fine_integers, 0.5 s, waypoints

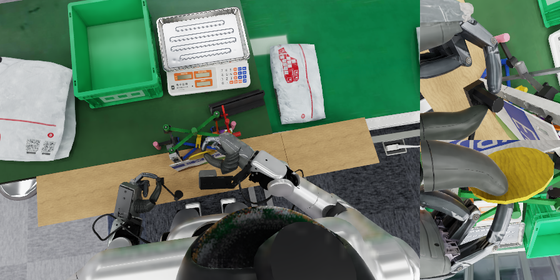R 278 12 292, 2 67 -74, 98 15 16, 3, tips 60 147 90, 64 134 128, 26 100 80, 23 99 84, 8 124 87. L 228 159 216, 42 -89 -19, -84 -46 28, 13, tips 37 -137 102, 22 -132 143, -11 -109 87, -17 -111 85, -26 -133 88. Camera 155 10 1008, 22 -3 -98, -13 -99 0
27808,1217,29236,-16194,-20126,-7926,336,6026,14690,9028,6440,13377,12824,2609,10042,8046,2254,9877,8398,836,12413,8743,22798,15941,21635,17657,-7863,12147,1271,3688,-13743,10197,2180,-13249,14333,-1113,-10877,8672,-1719,-11134,8494,-2624,-13270,8812

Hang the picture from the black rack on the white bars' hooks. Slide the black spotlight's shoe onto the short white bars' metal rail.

28258,1302,29278,-16113,-20061,-7943,0,6032,14683,9045,6439,13371,12823,2608,10042,8045,2250,9878,8389,835,12414,8738,22798,15941,21635,17665,-7871,12132,0,3705,-13721,10256,2181,-13253,14335,-1113,-10879,8661,-1719,-11134,8494,-2624,-13270,8812
